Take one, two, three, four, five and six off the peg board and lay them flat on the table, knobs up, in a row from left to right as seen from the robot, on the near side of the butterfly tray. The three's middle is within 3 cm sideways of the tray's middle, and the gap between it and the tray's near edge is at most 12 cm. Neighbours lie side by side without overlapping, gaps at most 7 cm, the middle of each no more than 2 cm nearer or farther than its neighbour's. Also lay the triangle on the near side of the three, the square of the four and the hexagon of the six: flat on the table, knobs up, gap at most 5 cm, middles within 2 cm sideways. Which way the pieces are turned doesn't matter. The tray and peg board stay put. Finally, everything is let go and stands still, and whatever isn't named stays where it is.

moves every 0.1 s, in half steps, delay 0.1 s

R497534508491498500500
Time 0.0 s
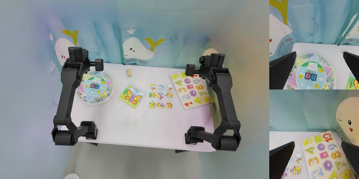C563 R591674376504567574600501493086 L434667383502562578600501497087

R489622519471496501500
R482720513447494502500
R476768483436492501500
R478744451439492499500
R484662450459494498500
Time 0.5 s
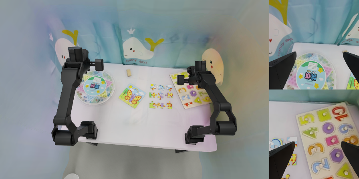C563 R587722372500591541600501499086 L434667383502562578600501497087

R494568474482498500500
R501512497
hold
hold
hold
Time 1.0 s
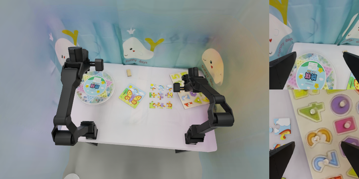C563 R587731369500594534600500499086 L434667383502562578600501497087

hold
R500504504500500500460
R498512505500500500460
R498518510502498499460
R499522512500498500477
R499518512
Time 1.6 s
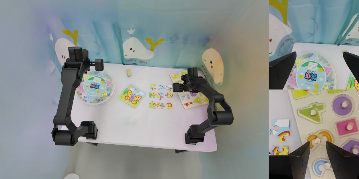C563 R586734371500594534600500500029 L434667383502562578600501497087

R499516507
R498516505
R499514503
R501510502
R500508500
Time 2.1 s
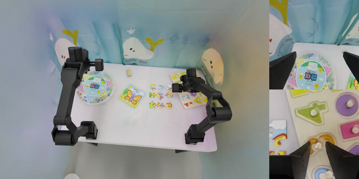C563 R586737372500594534600500500027 L434667383502562578600501497087

R500506500500500500472
R501502497500500500472
R502500499500500500487
R500500500500500500492
R498500501500500500492
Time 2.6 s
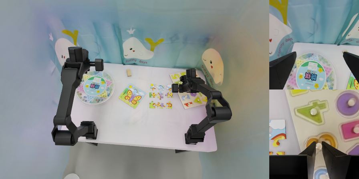C563 R586738372500594534600500500008 L434667383502562578600501497087

R500500500500500500492
R500490500
R500480500
R500472500
R502470499
R500470500
R500482500
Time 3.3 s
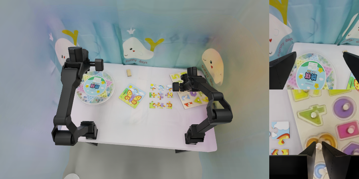C563 R586733372500594534600500500008 L434667383502562578600501497087

R500494500
hold
hold
R492500502
R470500502500490500492
R437500504500478500492
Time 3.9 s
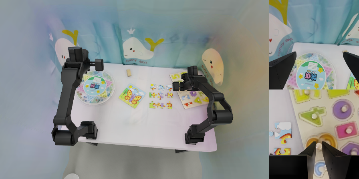C563 R584731372499594534600500502008 L434667383502562578600501497087

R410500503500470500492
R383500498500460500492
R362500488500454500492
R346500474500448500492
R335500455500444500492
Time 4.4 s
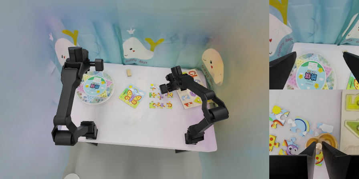C563 R554731370487594531593500537008 L434667383502562578600501497087

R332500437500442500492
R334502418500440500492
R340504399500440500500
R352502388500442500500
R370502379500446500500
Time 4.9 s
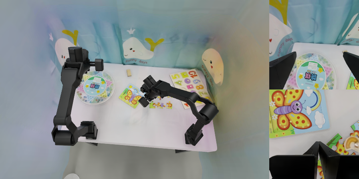C563 R517732352474594522566500575000 L434667383502562578600501497087

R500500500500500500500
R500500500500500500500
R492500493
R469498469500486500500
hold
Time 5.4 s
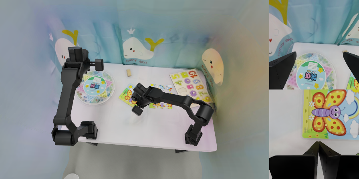C563 R507732343471594518554501584000 L434667383502562578600501497087

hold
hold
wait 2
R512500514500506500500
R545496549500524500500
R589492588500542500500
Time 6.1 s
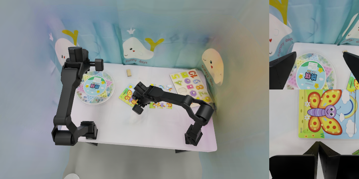C563 R511732347473594520559500581000 L434667383502562578600501497087

R623490604500554500500
R637488599500556500500
R625492576500548500500
R585494545500532500500
R535498516500514500500
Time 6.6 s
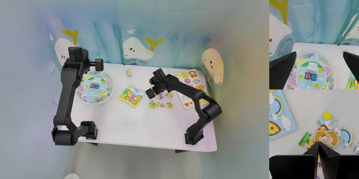C563 R537729367482594529585500552000 L434667383502562578600501497087

R505500502
hold
hold
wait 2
R502500499500500500528
R499500498500500500528
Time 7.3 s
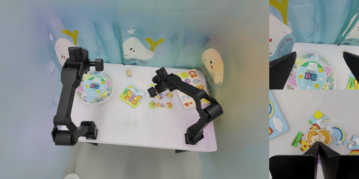C563 R540729368483594530587500549006 L434667383502562578600501497087

R500500500500500500521
hold
hold
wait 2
R496510504
R493520508
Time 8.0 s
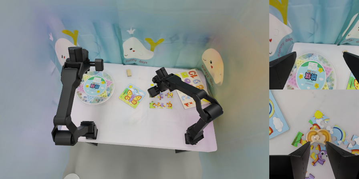C563 R540729368483594530587500549028 L434667383502562578600501497087

R495520507
R495520507
R495522507
R495522507
R496518504
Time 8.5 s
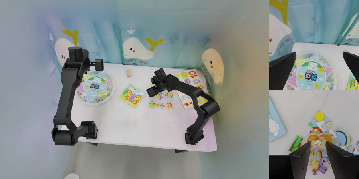C563 R538734370483594530587500549028 L434667383502562578600501497087

R497518504
R498514501
R502512499
R500510500
R500508500500500500472
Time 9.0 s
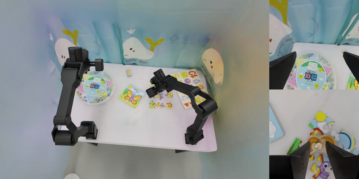C563 R538737371483594530587500549028 L434667383502562578600501497087

R502506499500500500472
R499502498500500500487
R501502497499500498492
R502502499499500498492
R502500499500500500492
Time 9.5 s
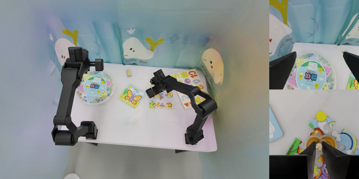C563 R538738371483594530587500549008 L434667383502562578600501497087

R499492498
R501482497
R500470500
R499466503
R500468500
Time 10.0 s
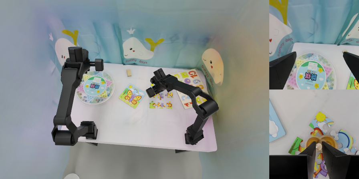C563 R538734370483594530587500549008 L434667383502562578600501497087

R500480500
R500492500
hold
hold
R486500494500494500492
R450500471500476500492
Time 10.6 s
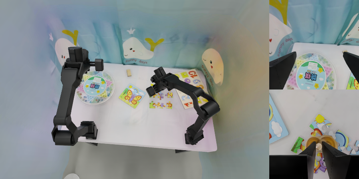C563 R537731370483594530587500550008 L434667383502562578600501497087

R405502440499452498492
R371504408499430498492
R358502381500418500492
R361504357500414500492
R378502346502416499492
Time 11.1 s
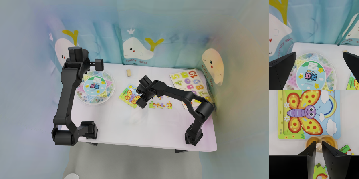C563 R507732346470594515545501589008 L434667383502562578600501497087

R403502352503424501492
R432502377503440501492
R462502423501464502492
R485500470500486500492
R497500495
